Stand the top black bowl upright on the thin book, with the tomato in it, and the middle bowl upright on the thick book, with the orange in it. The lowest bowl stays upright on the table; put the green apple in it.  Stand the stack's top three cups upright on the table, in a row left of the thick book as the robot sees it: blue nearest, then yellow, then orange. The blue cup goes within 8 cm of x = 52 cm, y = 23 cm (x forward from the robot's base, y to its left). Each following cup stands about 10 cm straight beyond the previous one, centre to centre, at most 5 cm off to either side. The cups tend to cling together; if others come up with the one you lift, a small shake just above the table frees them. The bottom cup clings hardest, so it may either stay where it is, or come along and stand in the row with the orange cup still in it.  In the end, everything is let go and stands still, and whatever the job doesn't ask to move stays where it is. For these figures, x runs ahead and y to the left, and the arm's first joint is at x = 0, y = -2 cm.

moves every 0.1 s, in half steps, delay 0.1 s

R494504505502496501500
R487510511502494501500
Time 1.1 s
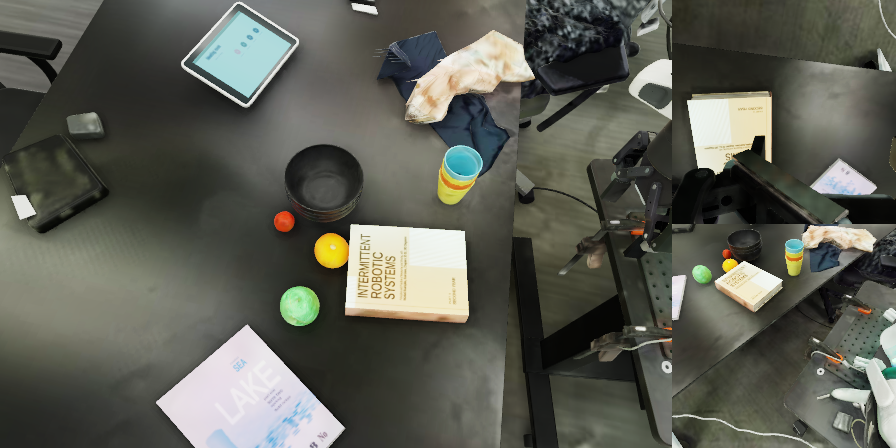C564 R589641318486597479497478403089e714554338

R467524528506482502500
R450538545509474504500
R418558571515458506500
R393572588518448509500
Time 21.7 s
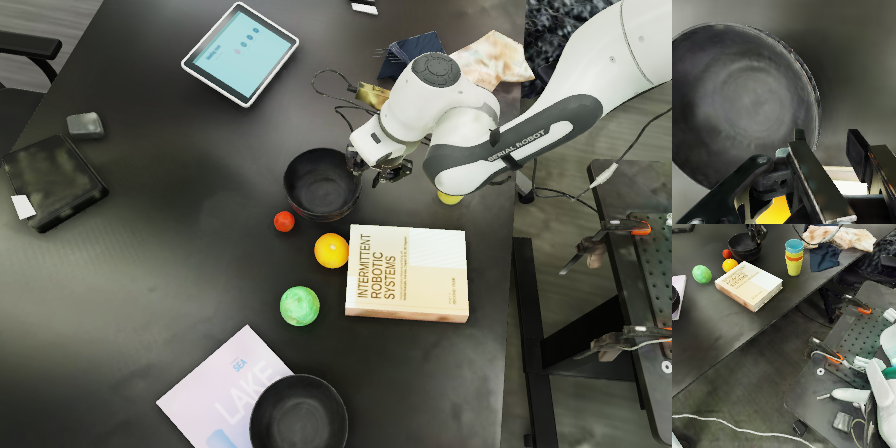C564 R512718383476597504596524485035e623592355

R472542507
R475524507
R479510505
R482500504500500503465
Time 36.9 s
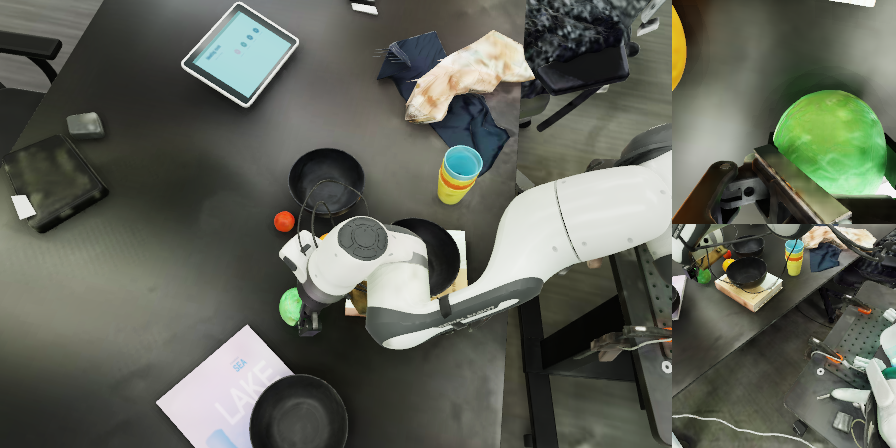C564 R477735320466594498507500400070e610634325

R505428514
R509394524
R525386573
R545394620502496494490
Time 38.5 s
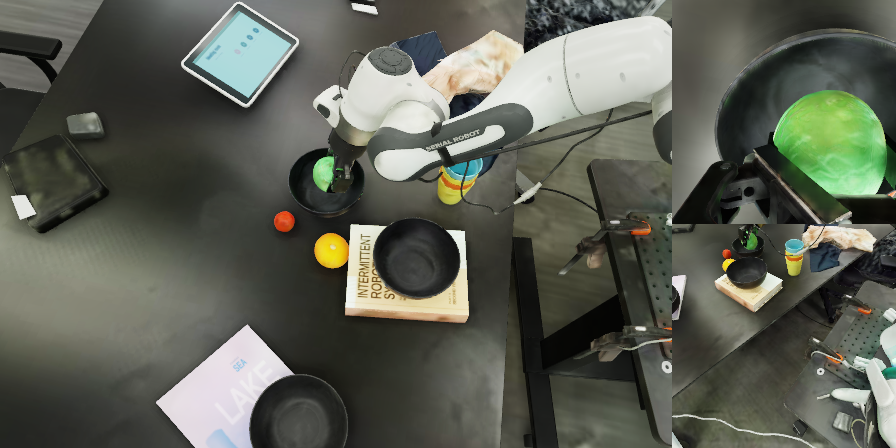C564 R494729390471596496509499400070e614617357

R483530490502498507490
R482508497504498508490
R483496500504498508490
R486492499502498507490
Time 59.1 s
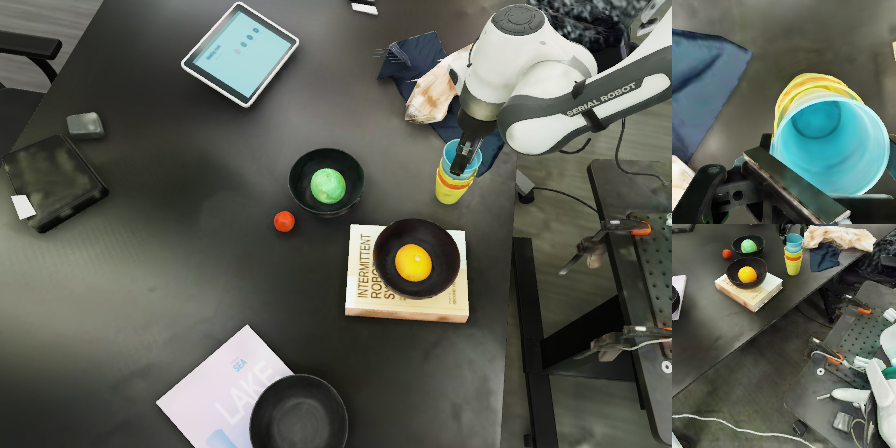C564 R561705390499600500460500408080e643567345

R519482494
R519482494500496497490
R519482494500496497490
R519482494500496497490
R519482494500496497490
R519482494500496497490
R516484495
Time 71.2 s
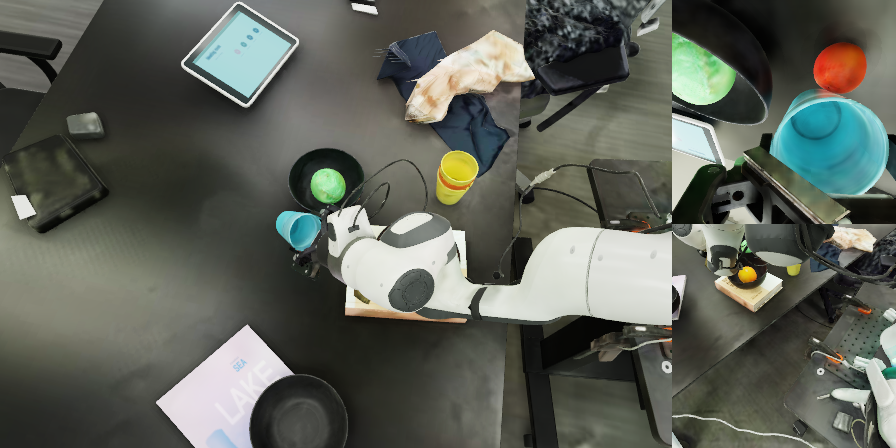C564 R480719356448564557450532419080e616628304

R507500500
R510482497
R512464497
R521430488497500498490
R530402483
R559384457492496487490
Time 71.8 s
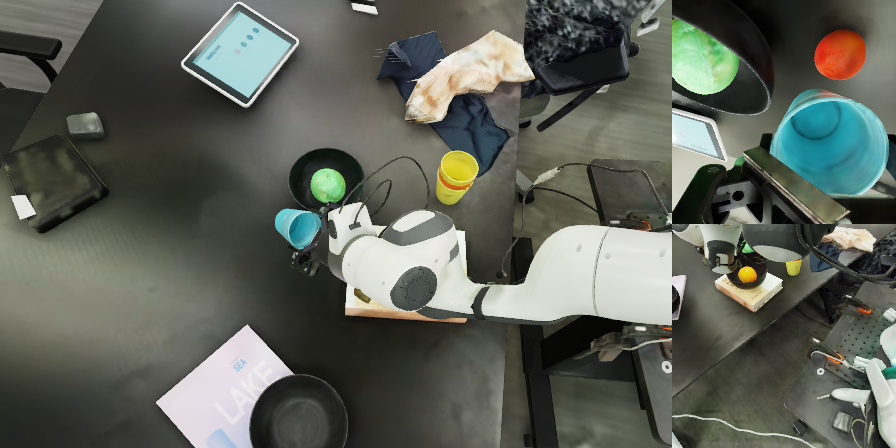C564 R480711354447563557449530419080e618621303

R588376438488492479490
R625404411483488470490
R655434393477486461490
R677470377472484454490
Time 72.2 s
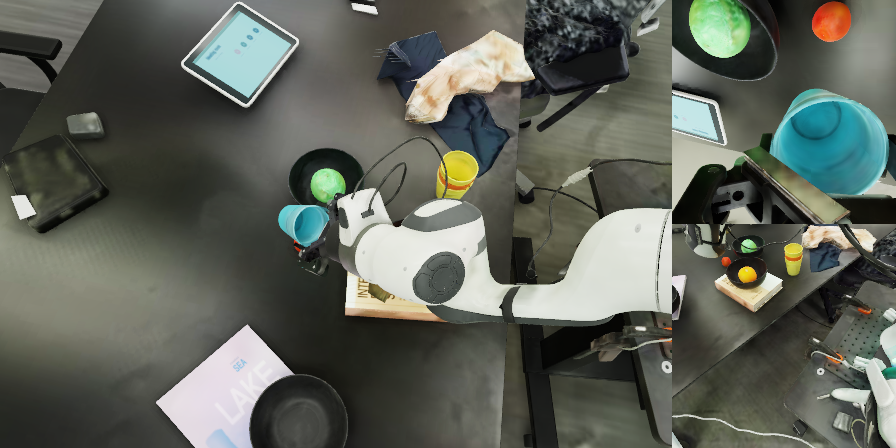C564 R488694344449570551455528416080e625603299

R685486373470480453490
R685490373470478453490
R683488376470478453490
R679484378470478453490
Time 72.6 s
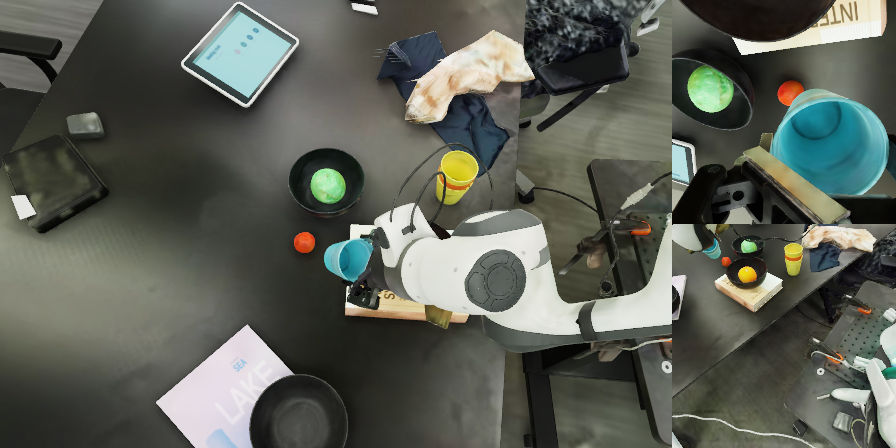C564 R511694324462585536467523409080e637583301

R675480380470478456490
R671478382469480457490
R667480384468480459490
R665498388468480459490
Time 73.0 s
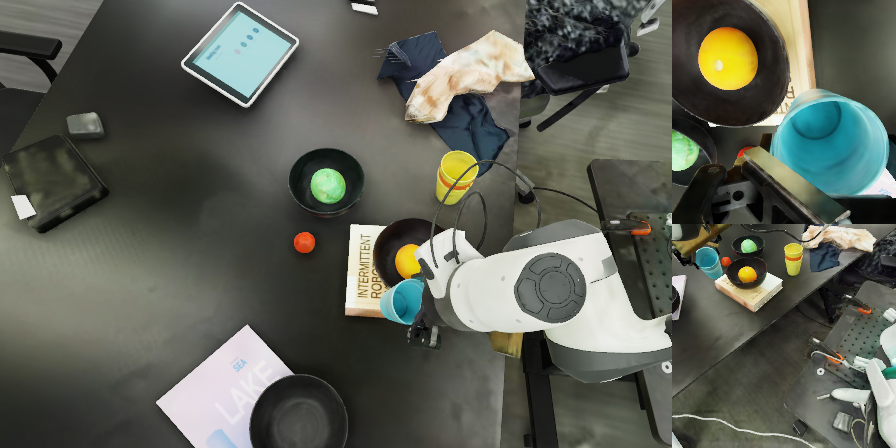C564 R533692305478595520480515403080e647570307

R658516393470482460490
R635560411473484465490
R613598427477486471490
R576624457485490479490
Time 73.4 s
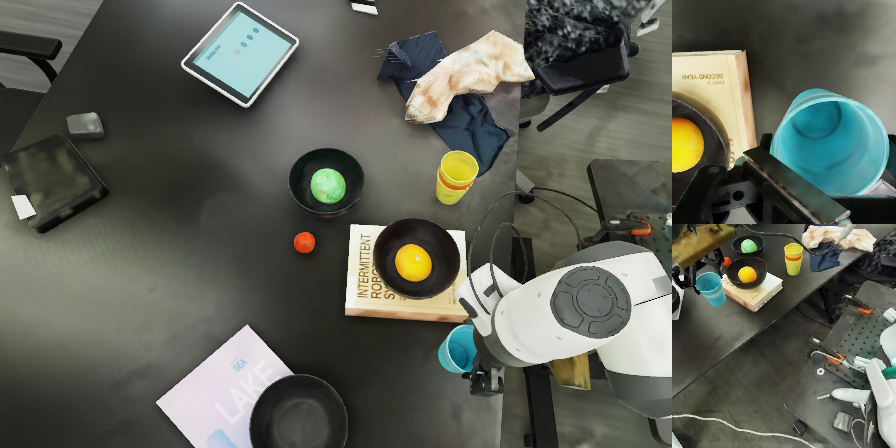C564 R555698288495600504490503401080e651566310

R541640481492494487490
R510628497496496495490
R492612504
R484584505
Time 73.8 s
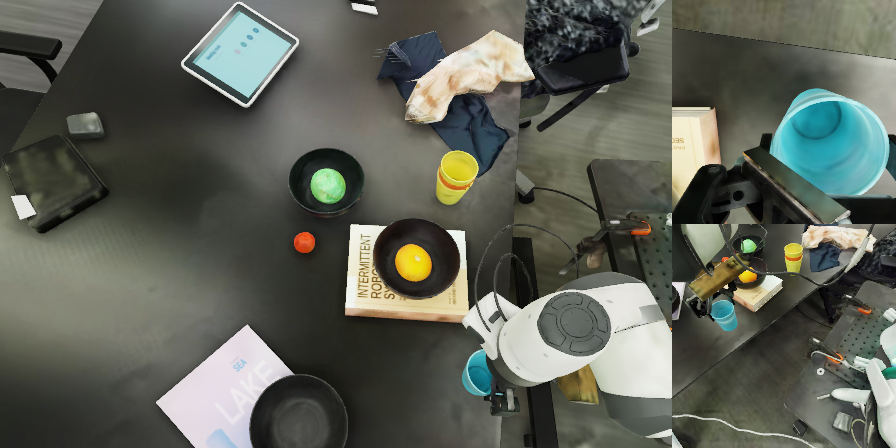C564 R563716285501600501493501400080e646571307

R479560502
R477536498
R477520498
R477512498
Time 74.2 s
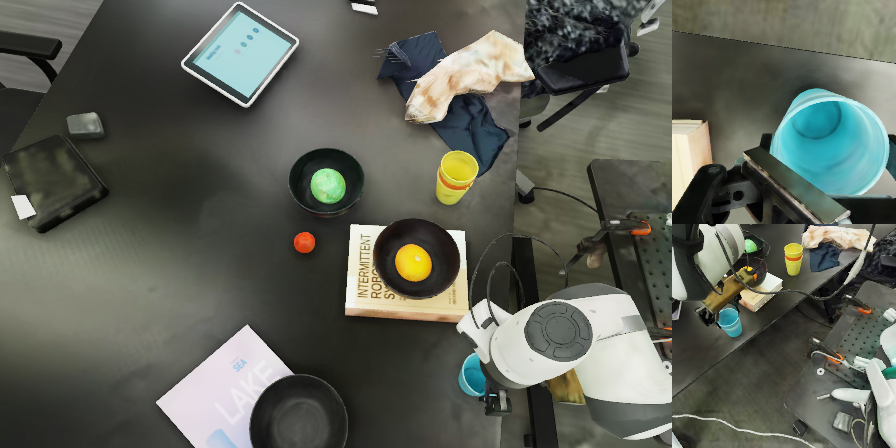C564 R563723285501600501493501400080e642575305

R480508497
R483508500
R487508501
R490510500
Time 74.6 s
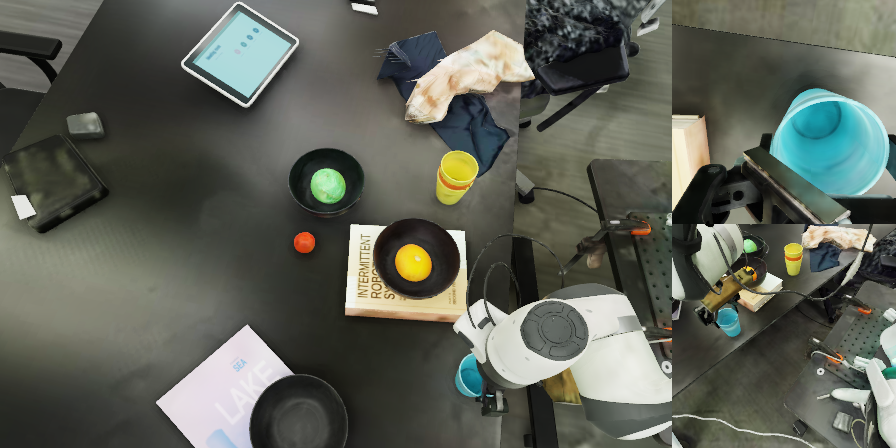C564 R562723285501600501493501400080e641575305

R490510500
R490508500
R493506500
R493506500
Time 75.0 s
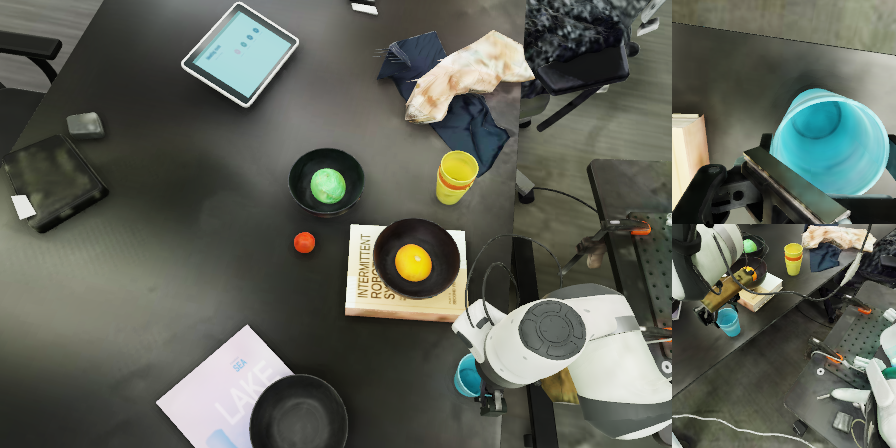C564 R561723285501600501493501400080e641576305

R494506498
R493506500
R493506500
R493506500
R494504501
R494504501
R494504501
R496504499
R496504499
R496504499
R496504499
R497504500
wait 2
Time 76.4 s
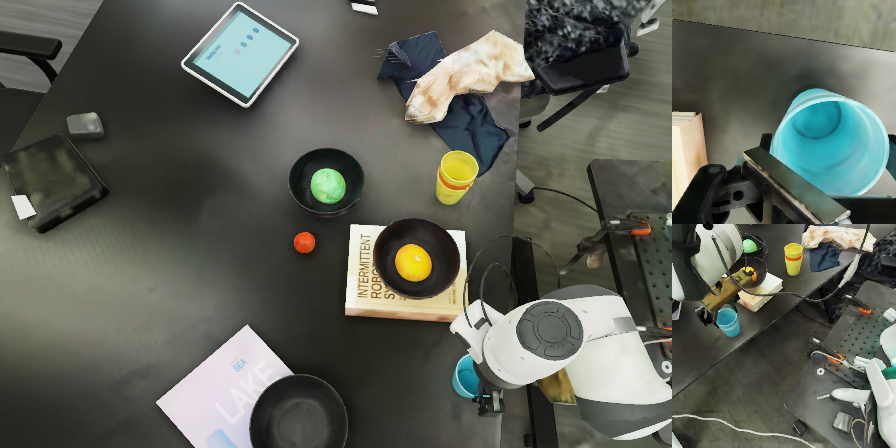C564 R561724285500600500493500400080e640576305

hold
hold
hold
R500498500500500500514
R500498500500500500510
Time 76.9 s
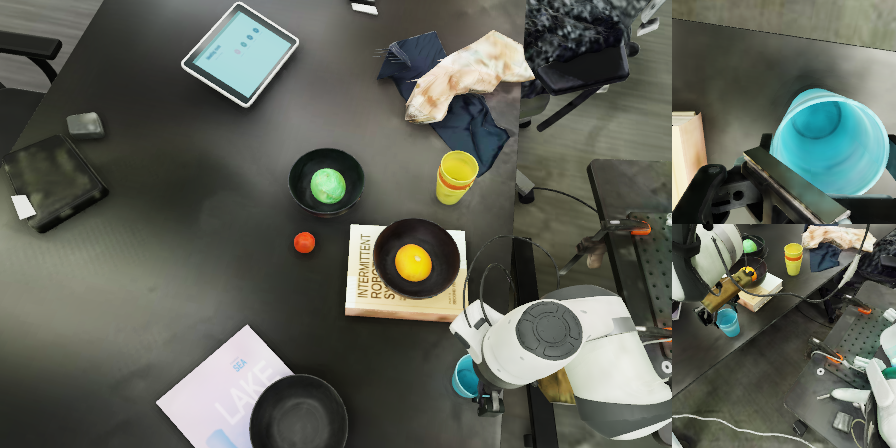C564 R561724285500600500493500400080e640577305

R500496500500500500510
R500494500500500500505
R502478501
R502462501
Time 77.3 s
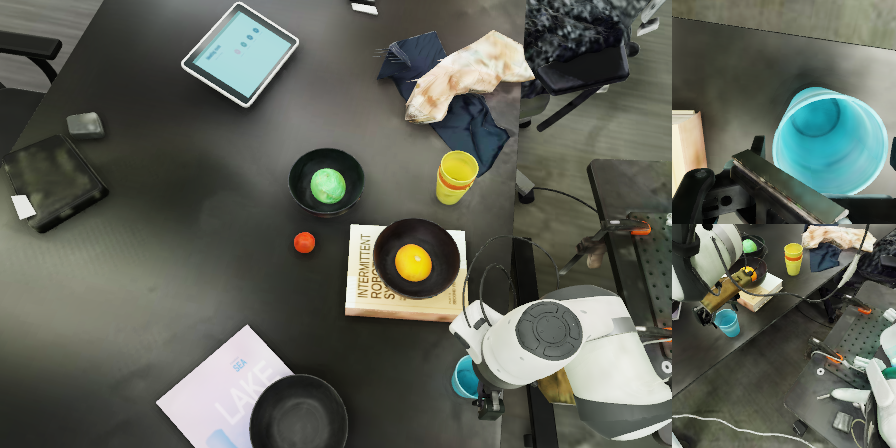C564 R560724285500600500493500400090e640576305

R505436521500502500500
R511410543501504498500
R522410598502508497500
R535420645502512494500
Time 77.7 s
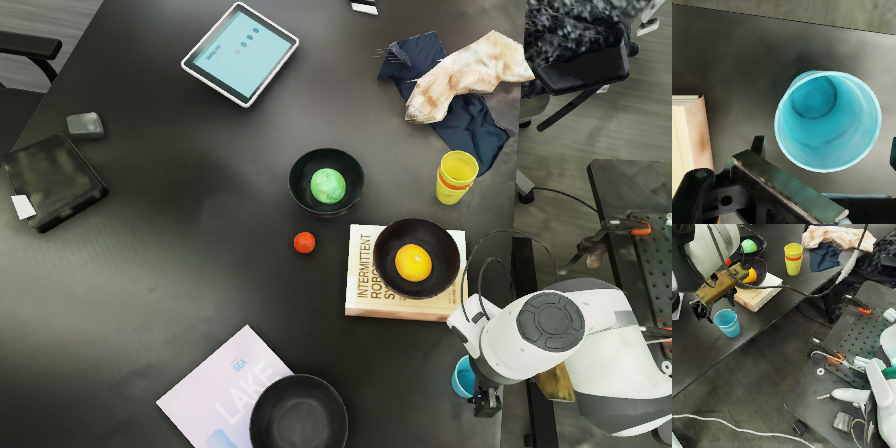C564 R556717288497600499491499400090e642573308

R547434679502514494500
R552444692503514492500
R555448692503514492500
R554448684500514493500
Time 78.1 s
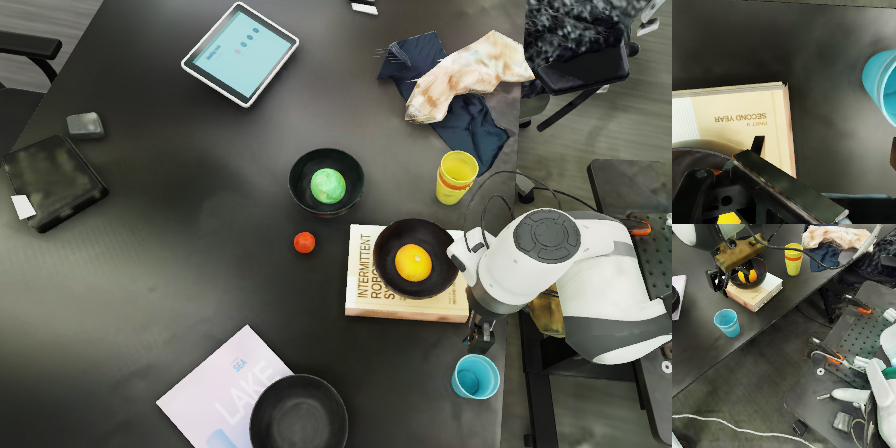C564 R557710316497600500482500402090e646567318

R554448676500514493500
R554448674499512494500
R552448672499512494500
R550450671499514494500
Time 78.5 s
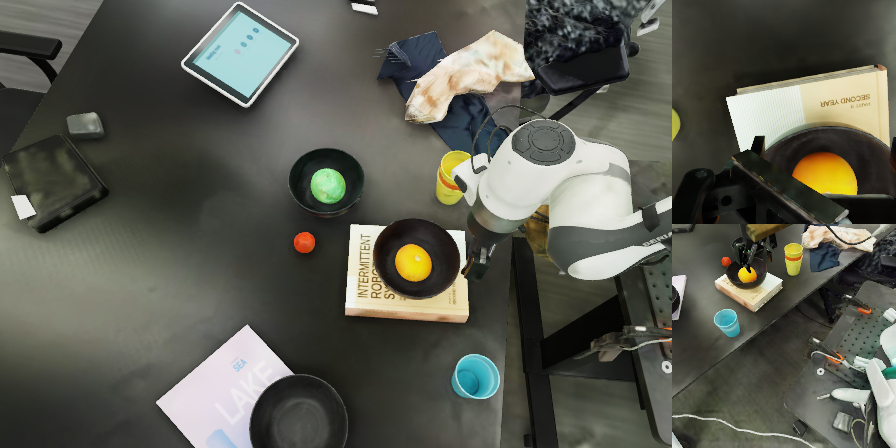C564 R560704345497600501474500404090e649563328

R549450670499514492500
R546452668499514492500
R540454658498512493500
R533458654499512494500
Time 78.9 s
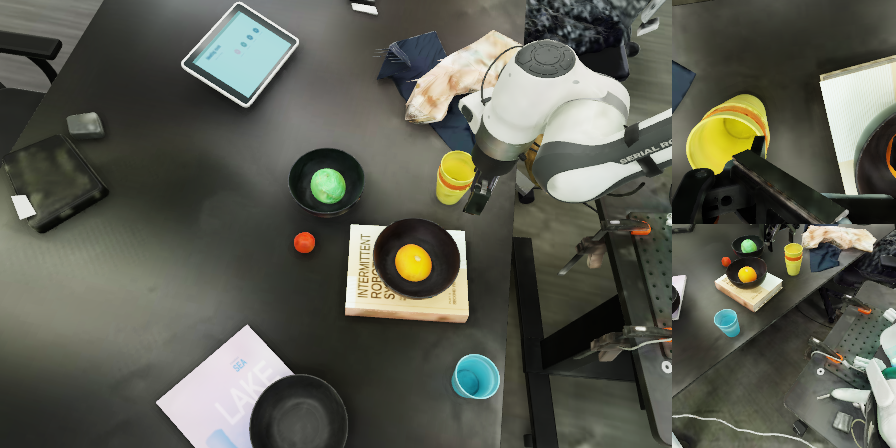C564 R564699373497600501465500406090e651561336

R527492609499508494500
R521528565498506493500
R515548523498502493500
R506556502499500492500
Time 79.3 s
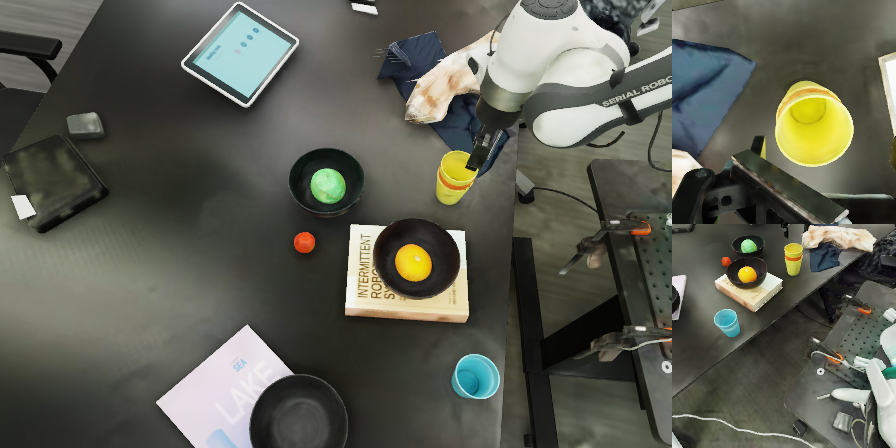C564 R567699388498600500461499408090e649562340

R501542496
R497524498
R497510500
hold
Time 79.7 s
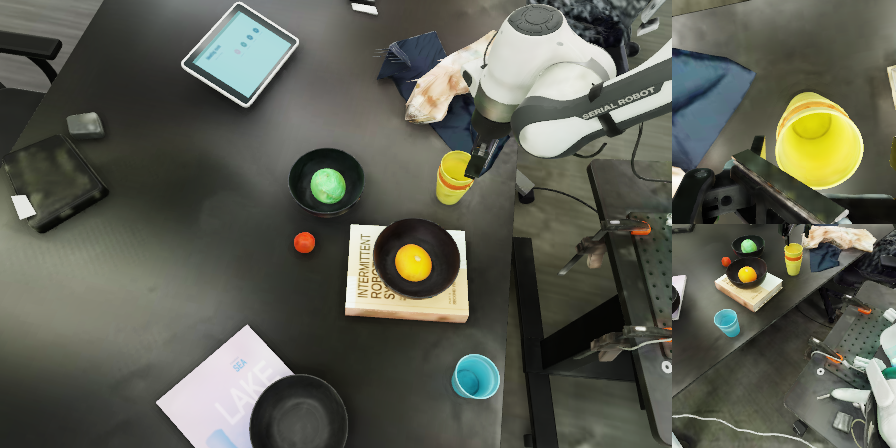C564 R567704387500600500462501408090e646565340

hold
hold
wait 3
R504516498
R508530496
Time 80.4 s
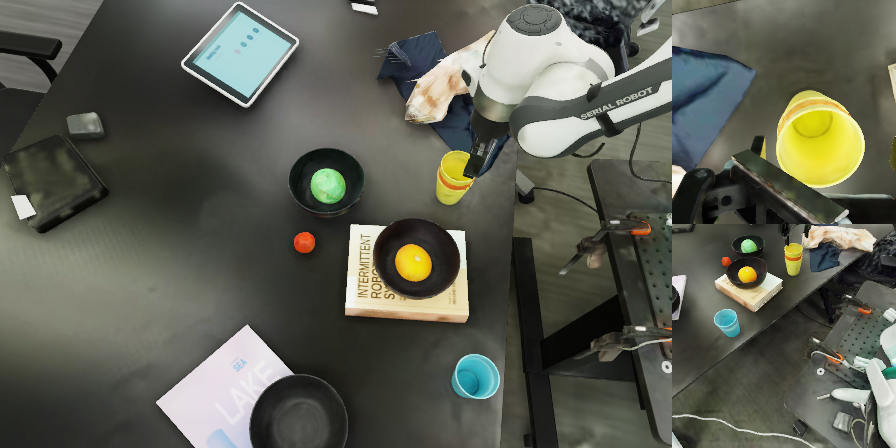C564 R567704388500600500462500408090e645565340

R512554494
R515574493
R497568500
R480554510
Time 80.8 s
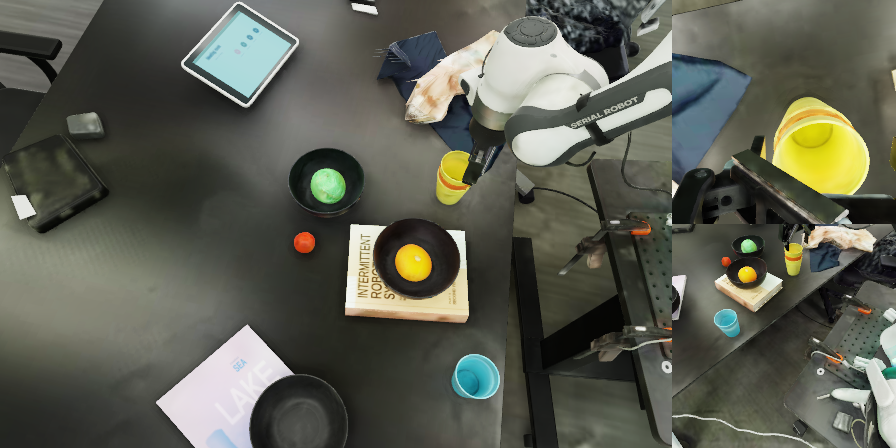C564 R568712387501600500461500408090e641568340

R463530517
R452514522
R463504517
R478502509
